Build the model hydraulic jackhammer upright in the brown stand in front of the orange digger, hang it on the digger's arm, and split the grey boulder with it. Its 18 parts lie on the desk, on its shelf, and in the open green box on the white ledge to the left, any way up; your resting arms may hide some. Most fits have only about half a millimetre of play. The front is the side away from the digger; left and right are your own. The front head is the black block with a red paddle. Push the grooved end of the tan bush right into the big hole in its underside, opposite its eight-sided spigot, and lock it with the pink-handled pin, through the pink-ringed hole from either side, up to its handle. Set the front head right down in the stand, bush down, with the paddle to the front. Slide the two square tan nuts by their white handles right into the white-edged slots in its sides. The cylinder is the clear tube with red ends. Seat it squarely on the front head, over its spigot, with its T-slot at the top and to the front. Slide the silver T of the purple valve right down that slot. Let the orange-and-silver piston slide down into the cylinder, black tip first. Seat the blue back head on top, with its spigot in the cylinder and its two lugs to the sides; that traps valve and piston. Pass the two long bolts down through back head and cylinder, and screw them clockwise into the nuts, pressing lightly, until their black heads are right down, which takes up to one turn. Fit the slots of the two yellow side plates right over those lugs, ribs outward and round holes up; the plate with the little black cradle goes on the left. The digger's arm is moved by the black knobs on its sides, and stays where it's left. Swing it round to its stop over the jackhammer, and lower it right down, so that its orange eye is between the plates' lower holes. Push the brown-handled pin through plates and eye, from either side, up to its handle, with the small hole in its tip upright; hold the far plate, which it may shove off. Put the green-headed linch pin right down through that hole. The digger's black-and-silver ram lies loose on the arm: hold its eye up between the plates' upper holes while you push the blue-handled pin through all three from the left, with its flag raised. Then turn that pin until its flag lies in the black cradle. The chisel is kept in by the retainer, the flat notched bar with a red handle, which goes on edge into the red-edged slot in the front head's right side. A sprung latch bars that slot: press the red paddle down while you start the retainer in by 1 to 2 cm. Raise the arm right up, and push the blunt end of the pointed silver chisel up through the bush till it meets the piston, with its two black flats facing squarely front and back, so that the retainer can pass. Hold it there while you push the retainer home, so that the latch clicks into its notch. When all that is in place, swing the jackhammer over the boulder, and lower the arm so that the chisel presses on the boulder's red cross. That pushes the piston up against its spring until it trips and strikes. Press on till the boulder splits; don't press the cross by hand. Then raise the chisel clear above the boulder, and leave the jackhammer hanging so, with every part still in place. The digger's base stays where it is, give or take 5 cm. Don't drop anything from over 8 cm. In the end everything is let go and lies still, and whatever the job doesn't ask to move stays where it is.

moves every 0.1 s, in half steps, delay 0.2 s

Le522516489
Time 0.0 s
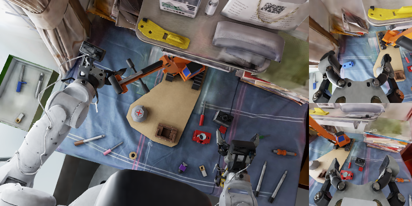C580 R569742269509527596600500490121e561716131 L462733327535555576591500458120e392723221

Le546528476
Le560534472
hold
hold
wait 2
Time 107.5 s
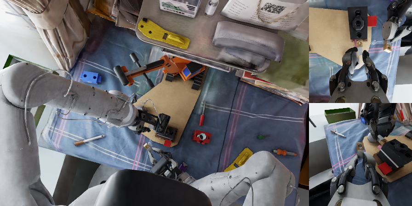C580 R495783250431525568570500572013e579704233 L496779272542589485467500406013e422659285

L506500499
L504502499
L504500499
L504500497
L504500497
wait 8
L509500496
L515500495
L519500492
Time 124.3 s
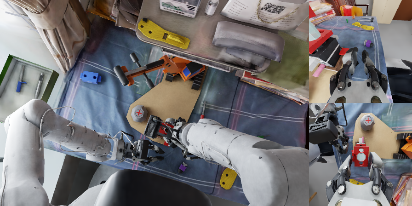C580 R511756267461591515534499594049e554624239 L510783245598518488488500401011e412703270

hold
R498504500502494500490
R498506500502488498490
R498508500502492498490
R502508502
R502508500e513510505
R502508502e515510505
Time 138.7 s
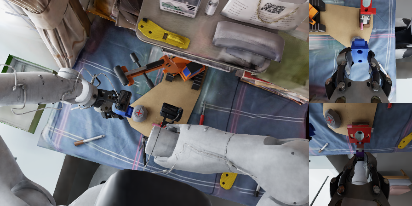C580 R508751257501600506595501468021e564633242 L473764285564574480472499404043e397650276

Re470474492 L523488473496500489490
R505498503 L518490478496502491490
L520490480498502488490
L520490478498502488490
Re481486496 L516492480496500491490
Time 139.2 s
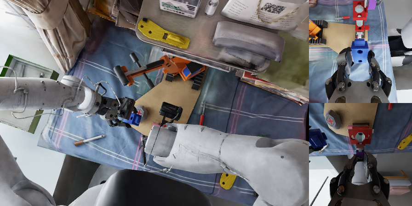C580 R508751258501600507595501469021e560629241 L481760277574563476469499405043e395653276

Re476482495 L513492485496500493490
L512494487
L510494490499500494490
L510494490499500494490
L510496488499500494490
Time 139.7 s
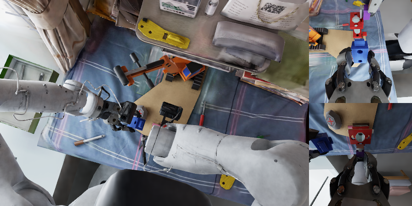C580 R508751258501600507595501469021e557627241 L485758273578558474469500405043e395655276

Re485492497 L508496490
Re485492497 L503498493
hold
hold
hold
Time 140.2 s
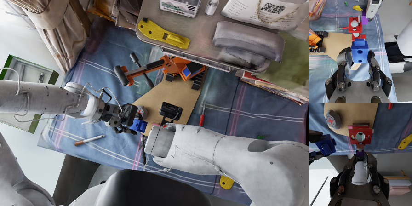C580 R508751258501600506595501469021e555626240 L486757271579555474468500405043e395656276

hold
R498504498
R498508498500500502490
R500510498
R502510500
R500510500
R500512500
R500508502
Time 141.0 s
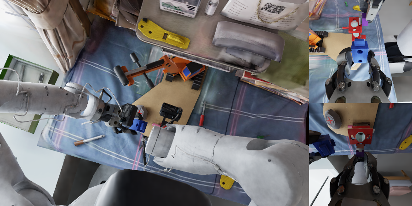C580 R508752258500600506595502468021e555627241 L486757271579555474469500405043e395656276

hold
hold
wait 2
R500506500
R500512500
R500516500
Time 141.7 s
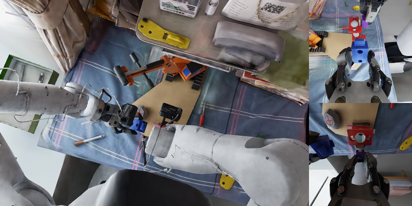C580 R508754258500600507595502468021e555628242 L486757271579555474469500405043e395656276

R500514500
R500512500
R500512500
R500508500
hold
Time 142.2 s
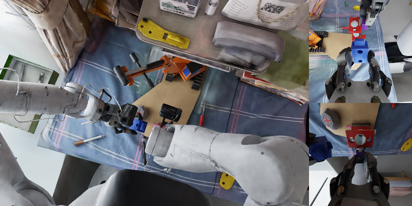C580 R508757258500600507595502469021e554630243 L486757271579555474469500405043e395656276

hold
hold
R500500500500500500514
R500500500500500500513
R500500500500500500510
hold
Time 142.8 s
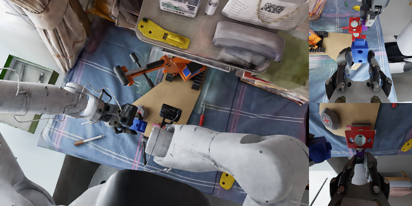C580 R508758258500600507595502469026e554631243 L486757271579555474469500405043e395656276

hold
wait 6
R512474500500504500500
R524446499500506500500
R546452497500514502500
R562474496500520502500
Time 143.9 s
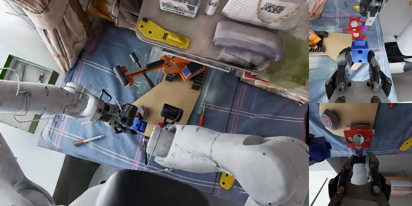C580 R510755257500600506594502467032e556629242 L486757271579555474469500405043e395656276

R576488493498522500500
R548492496498514500500
R548502494500514500500
R560510492500518500500
R576512491498522500500
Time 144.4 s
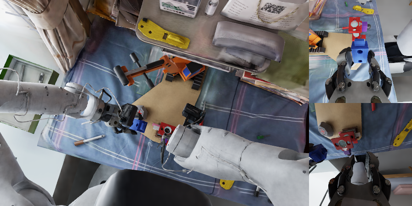C580 R523750257500600506589503454032e567623235 L486757271579555474469500405043e395656276

R548506494498514500500
R548510494498514500500
R558516492498518502500
R574520491498524500500
R545512493498514500500
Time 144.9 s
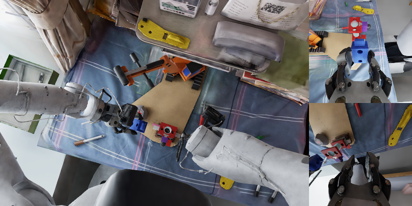C580 R537753256500600506581503442032e575624231 L486757271579555474469500405043e395656276

R545512493500514500500
R558516494500518502500
R574520491498522500500e550516474
R546512495498514500500
R544512495498514502500
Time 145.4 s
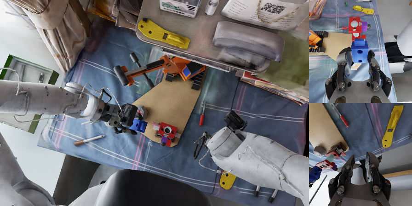C580 R552757254501600505571503430032e584626227 L486757271579555474469500405043e395656276

R558516494498518502500
R574520493498524500500
R546512497500516500500
R544512497500514500500
R556516497500518502500
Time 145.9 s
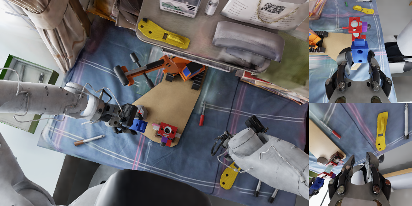C580 R566761253501600504560502420032e592629222 L486757271579555474469500405043e395656276

R572520494500522500500
R546512495500514500500
R546512497498514500500
R558516496498518502500
R575520495500522500500
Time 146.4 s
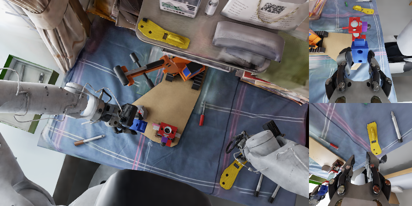C580 R579764252501600503549502413032e597632218 L486757271579555474469500405043e395656276

R546514495500514500500
R544514495498514502500
R556516495498518502500
R574520493500522500500
R546514495500514500500e519518482
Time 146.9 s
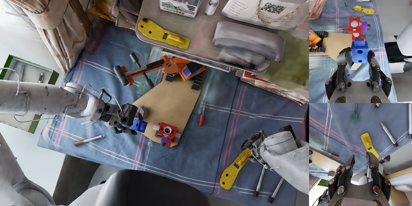C580 R593768251500600502536502407032e602635215 L486757271579555474469500405043e395656276

R546514495498514500500
R556518495498518502500
R572520494500522500500
R545514493500516500500
R544514495500516502500
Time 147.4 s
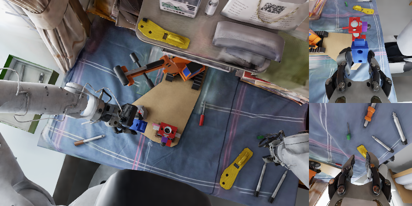C580 R608772250501600502522502402032e606640211 L486757271579555474469500405043e395656276

R556520495498518502500
R574524491498522500500
R544516493498514500500
R542522494500514500500
R550530496500516502500
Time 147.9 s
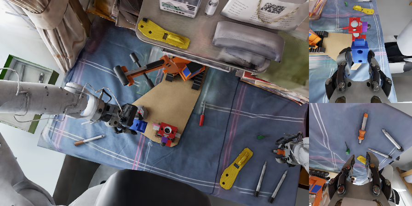C580 R622776249501600501507501400032e609646210 L486757271579555474469500405043e395656276

R560536494498518502500
R538524496498514502500
R530522496500510500500
R526522499500510500500
R526524499500510502500
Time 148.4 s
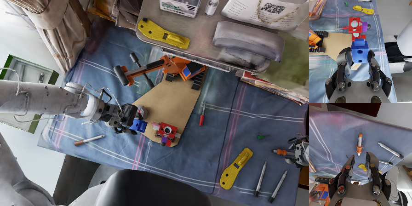C580 R633783248500600501495501400032e610653211 L486757271579555474469500405043e395656276

R520520498500508502500
R516516497500506500500
R512512500
R511508502500504502500
R511508502
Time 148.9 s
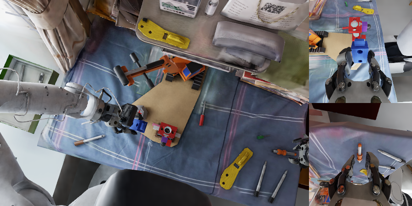C580 R639787247500600500489500401032e611659212 L486757271579555474469500405043e395656276

R508510500500506502500
R508510500
R504506501
hold
R496500503
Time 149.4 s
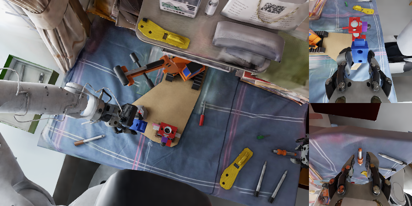C580 R642789247500600500486500401032e611662213 L486757271579555474469500405043e395656276

R496500503
R496500503
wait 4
R498510500500502500494
R494518501500502500494
R494520501500500498495
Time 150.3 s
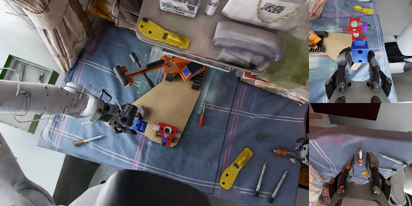C580 R642790247499600501485501401031e611663213 L486757271579555474469500405043e395656276

R496516503
R498512502
R500512502
R500514502
R500514502
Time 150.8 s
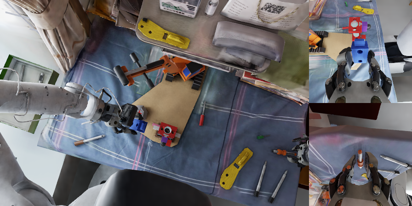C580 R641794247499600500485500401026e610666215 L486757271579555474469500405043e395656276

R500510500
R500504502
hold
hold
hold
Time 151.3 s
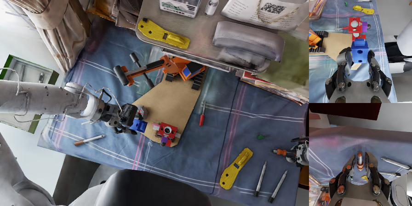C580 R641796247500600500485500401026e610668215 L486757271579555474469500405043e395656276

hold
R500500500500500500475
R500500500500500500475
R500500500500500500487
R500500500500500500490
R500500500500500500490
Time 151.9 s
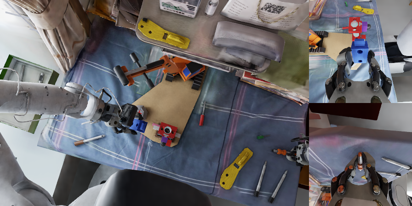C580 R641796248500600500485500401011e610667215 L486757271579555474469500405043e395656276

R500500500500500500490
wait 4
R498468500
R496438501502498500490
R475414507513488495490
R451408510523480491490
R433410513527476491490
R432412516527474491490
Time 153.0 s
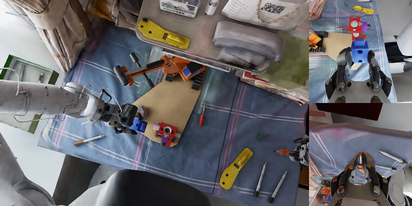C580 R638784248503600506491506401011e611656209 L486757271579555474469500405043e395656276

R431426512527474491490
R433438511527474491490
R432454508524474489490
R433460510524474489490e493472465
R430468508524474489490e494480471
